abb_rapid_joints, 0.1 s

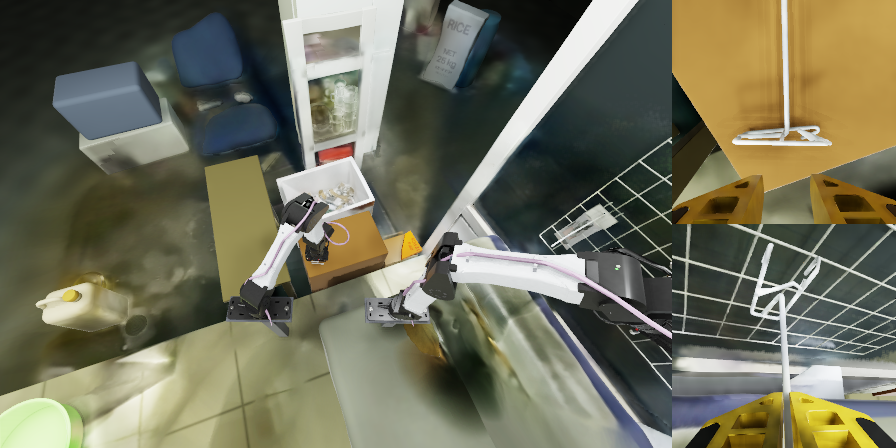R joints -112 89 117 -61 -17 -46, -107 -612 756, -3 -85 -53, -83 -27 49, 3. L joints -32 155 64 7 -3 -27, 290 59 77, 11 0 -99, -7 -100 -1, 24. Camera -197 -12 1264, 49 -1 -87, 1 -100 1
T_ROB_R: MoveAbsJ [-112.4,89.4,117.4,-61.3,-17.2,-45.7], vmax, fine, tool0;
T_ROB_R: g_MoveTo 3.2;
T_ROB_L: MoveAbsJ [-31.5,155.5,63.5,7.4,-3.3,-27.3], vmax, fine, tool0;
T_ROB_L: g_MoveTo 23.6;

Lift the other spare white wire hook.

T_ROB_R: MoveAbsJ [-109.1,92.5,119.7,-59.4,-16.7,-42.4], vmax, fine, tool0;
T_ROB_R: g_MoveTo 0.0;
T_ROB_L: MoveAbsJ [-30.2,160.3,69.6,6.6,-3.0,-25.9], vmax, fine, tool0;
T_ROB_L: g_MoveTo 23.9;
